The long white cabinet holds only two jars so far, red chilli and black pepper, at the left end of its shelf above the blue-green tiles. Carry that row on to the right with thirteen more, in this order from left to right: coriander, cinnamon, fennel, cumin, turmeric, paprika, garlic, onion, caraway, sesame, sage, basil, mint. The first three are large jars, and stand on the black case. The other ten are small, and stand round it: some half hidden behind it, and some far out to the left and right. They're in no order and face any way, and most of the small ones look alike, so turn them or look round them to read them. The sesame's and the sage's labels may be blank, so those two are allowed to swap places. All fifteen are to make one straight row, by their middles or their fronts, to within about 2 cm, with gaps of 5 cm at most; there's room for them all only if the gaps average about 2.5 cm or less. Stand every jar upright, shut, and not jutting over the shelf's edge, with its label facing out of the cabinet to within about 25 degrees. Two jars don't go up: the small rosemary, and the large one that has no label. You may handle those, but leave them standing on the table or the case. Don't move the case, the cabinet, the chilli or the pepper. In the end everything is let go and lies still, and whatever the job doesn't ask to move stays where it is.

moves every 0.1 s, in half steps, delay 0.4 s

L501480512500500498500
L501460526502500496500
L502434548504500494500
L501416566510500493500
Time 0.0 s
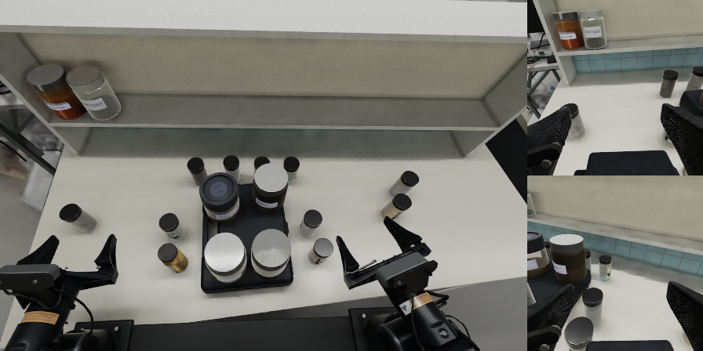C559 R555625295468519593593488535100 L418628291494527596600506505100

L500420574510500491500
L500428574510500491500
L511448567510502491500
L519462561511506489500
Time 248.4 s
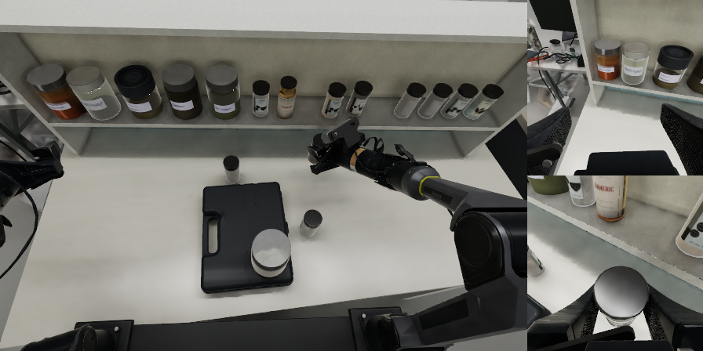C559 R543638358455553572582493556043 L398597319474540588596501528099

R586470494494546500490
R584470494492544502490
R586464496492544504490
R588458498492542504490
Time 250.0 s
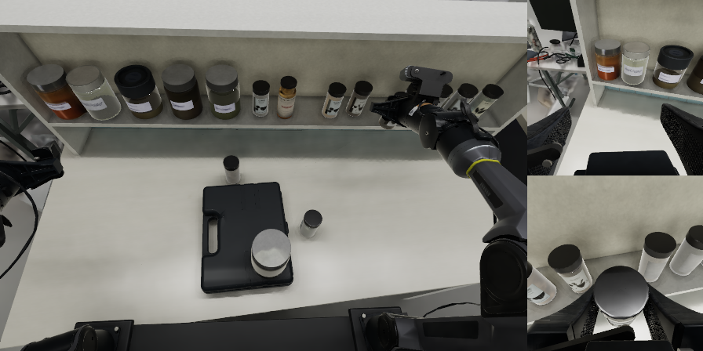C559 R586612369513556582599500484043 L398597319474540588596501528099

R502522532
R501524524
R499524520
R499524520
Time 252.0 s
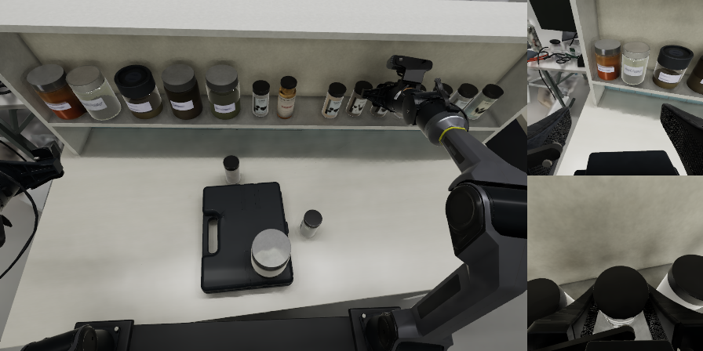C559 R587620388514558580599500483043 L398597319474540588596501528099

R500502500500500500517
R500502500500500500517
R500500500500500500515
hold
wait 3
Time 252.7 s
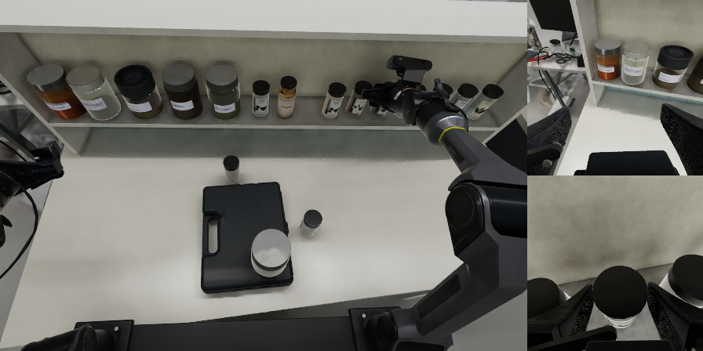C559 R587620388514558580599500483058 L398597319474540588596501528099

R497492482 L516508507494504496463
R494484464 L529514514490508494463
R491476441 L551526523483510489477
R489468431 L565534527477512487500
R488468425498500502500 L571540530475510485500
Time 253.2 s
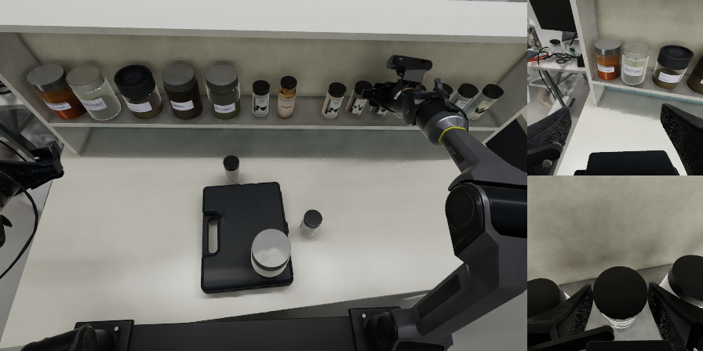C559 R587620388514558580599500483058 L398597319474540588596501528092

R490470423 L569542530473506487500
R492474419498500502500 L571540528475504489500
R494478420500500502500 L571540526476502491500
R498480420504500500540 L571542526478500493500
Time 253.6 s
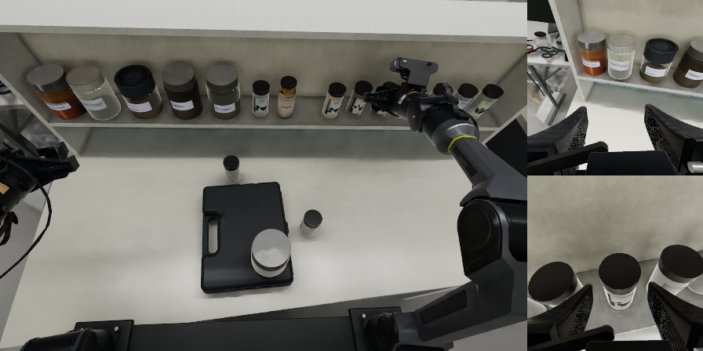C559 R586616380514558581599499484058 L407600322482547586598498522063

R502480418506500500540 L569538524480498493500
R504478420508502500527 L569536524480494495500
R504474422510502501509 L569536522482494495500
R506472424512502499500 L569536522484492497500
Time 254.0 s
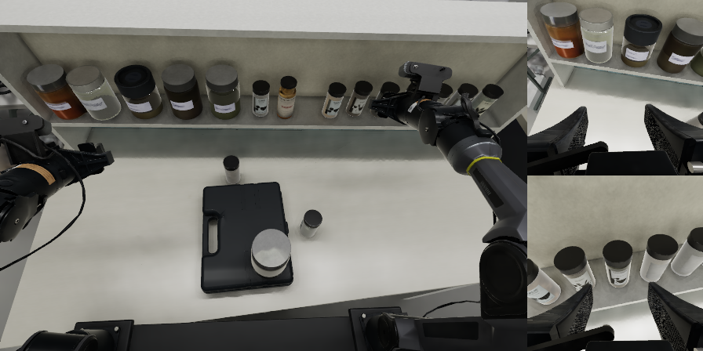C559 R584610368513557581599500484065 L419607326489559580598494519062

R508474424512502499500 L569536520484492499500
R508476424514502499500 L569534520486492499500
R506476424514504499500 L569534518488490501500
R506476422514504499500 L569534518490490501500
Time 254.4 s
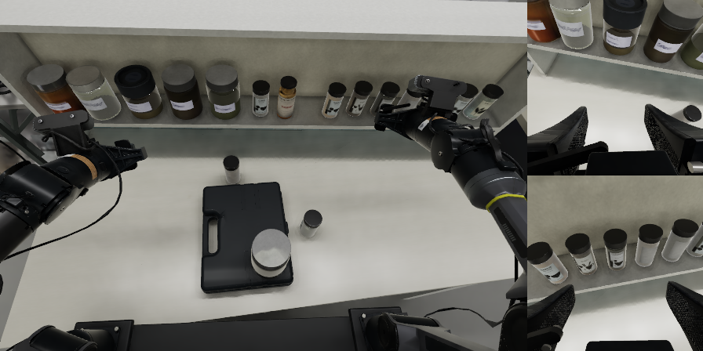C559 R584606354513554583599500484099 L432612330491567574598491520062

R506476422514504499500 L569534518490488503500
R506478422514504499500 L569536516492488504500
R504482422514504499500 L569536516492488504500
R503492446508504498500 L567538513494488504500
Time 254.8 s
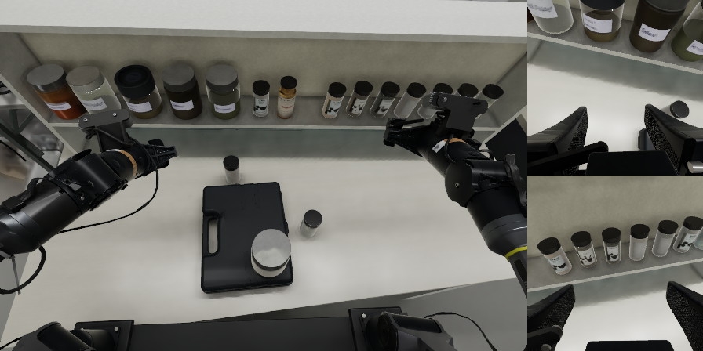C559 R584602342514548586599500484099 L444617333490572569597491523062

R504502470 L567538513494488504500
R505510488 L565538513494486506500
R504512494 L565538513496486506500
R502512494 L563540513496486506500
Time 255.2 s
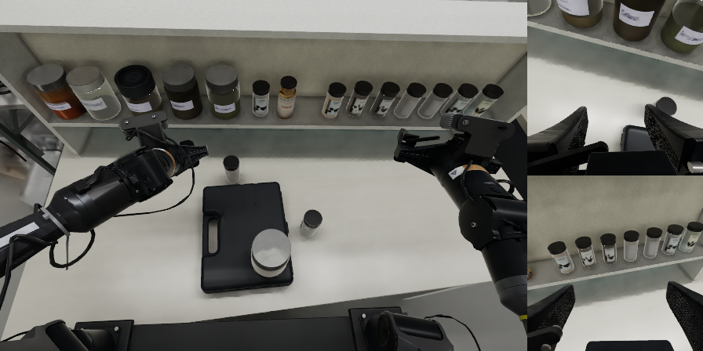C559 R584597331516541590598501483099 L455622335487575565596492528062

R502510494 L563542513498486506500
R502508496 L566540511498486506500
R502504496 L566540511500486506500
L564540509500486506500
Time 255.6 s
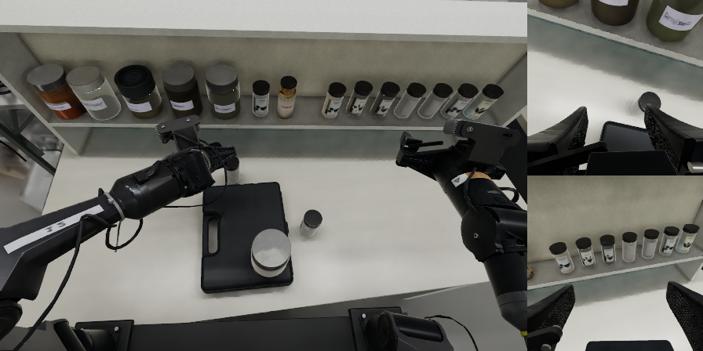C559 R584596328517539591598500482099 L469629338484577562594493533062

L560540509500486506500
L538528506500488506500
L526530505500488508500
L518532507500486508500
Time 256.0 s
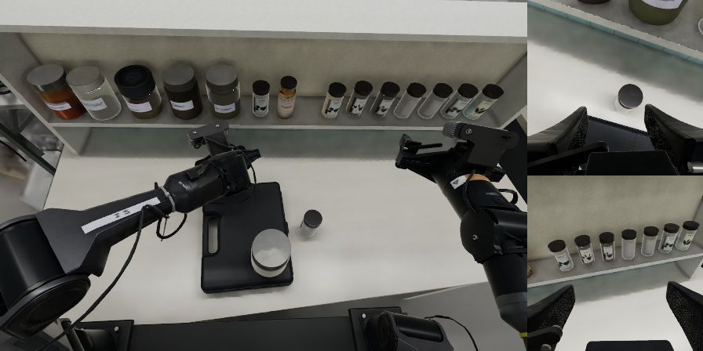C559 R585597328517540590598500482099 L481636340480578560592494538062

L516536507500486508500
L510526503500490508500
L498522504500492508500
L490518505502492508500
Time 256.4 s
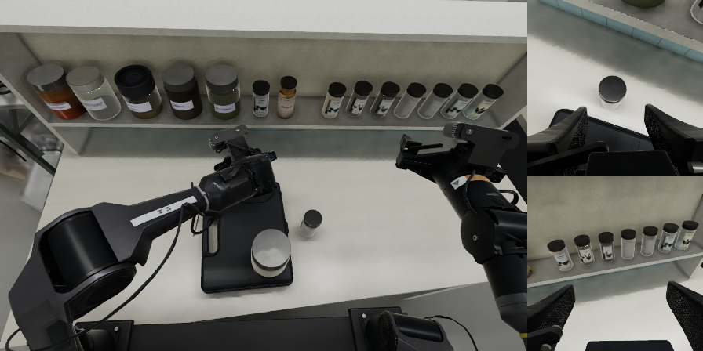C559 R585597328517540590598500481099 L489641342477577559590495543062

L486518505502492508500
L484516507501492510500
L484514509499492510500
L484514509499492510500
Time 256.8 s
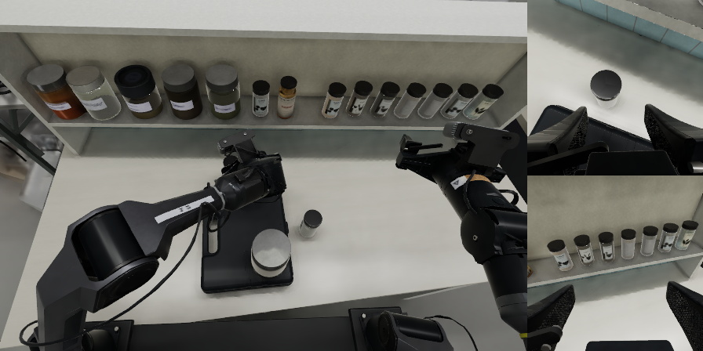C559 R585597328517540590598500481099 L491646343473577557589497546062

L482514509501492510500
L482510507502494508500
L484506505502494508500
L486502503502494506500
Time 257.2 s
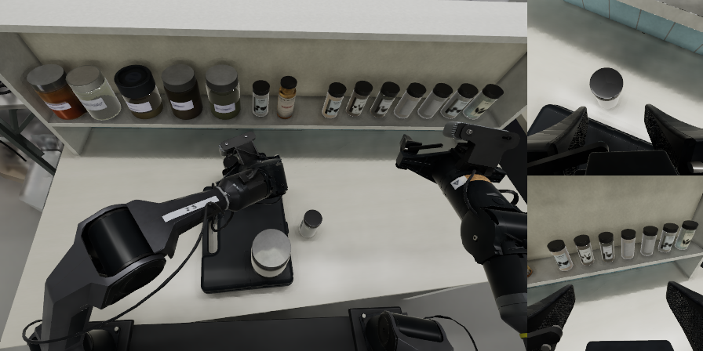C559 R585597328517540590598500481099 L491649344471577557588498548062

L488502501502496506500
L488502501502496506500
L488502501502496506500
L490502501500496506500
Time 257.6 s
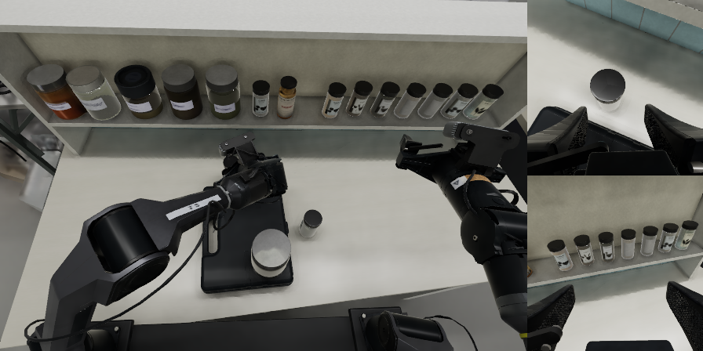C559 R585597328517540590598500481099 L490650345469577556587499549062

L494502500
hold
hold
hold
hold
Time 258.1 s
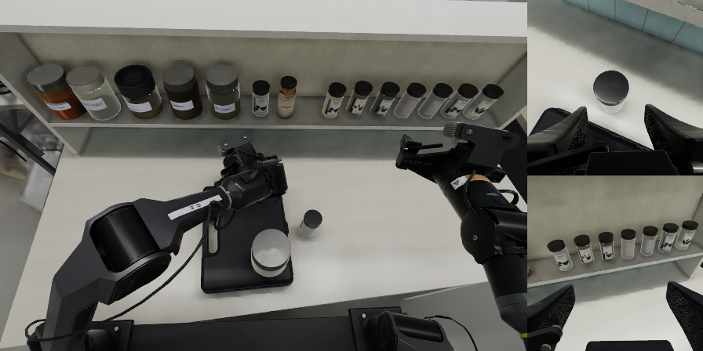C559 R585597328517540590598500481099 L489650345467576556587501550062

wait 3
L489514513
L479528529
L474538537
L476542539
L484536531
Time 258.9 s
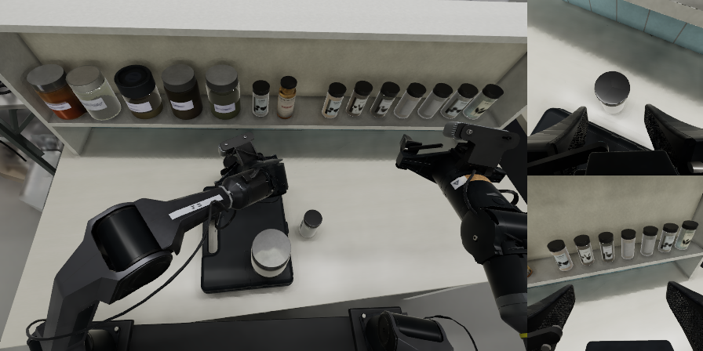C559 R585597328517540590598500481099 L488650345466576556586502551062

L491530524
L495522516
L497518512
L500514508
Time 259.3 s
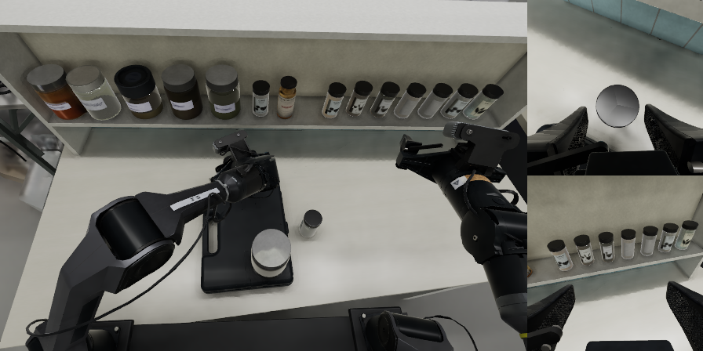C559 R585597328517540590598500481099 L484654350464576555585502552062

L500512506
L502510504500502498460
L504508502500502498460
L504508502500502498460
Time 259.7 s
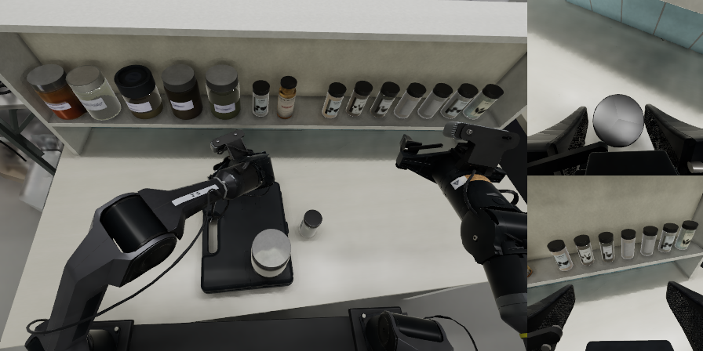C559 R585597328517540590598500481099 L482658353465576555586502552062

L504508500500502498460
L504508500500502498460
L504506500500502498460
L502492500
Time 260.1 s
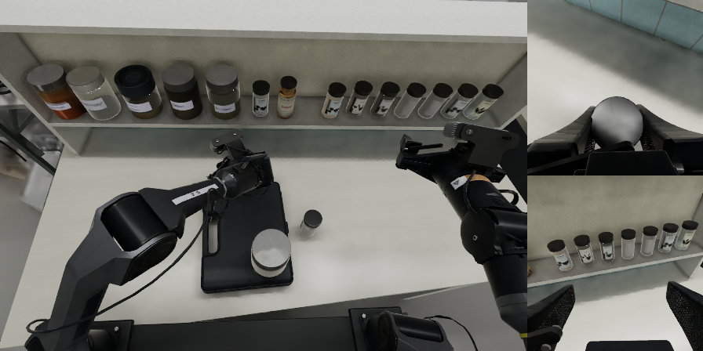C559 R585597328517540590598500481099 L482659354465576555586502552042

L500476500
L500452500
L500428500
L500432500
L498446498
L498466498
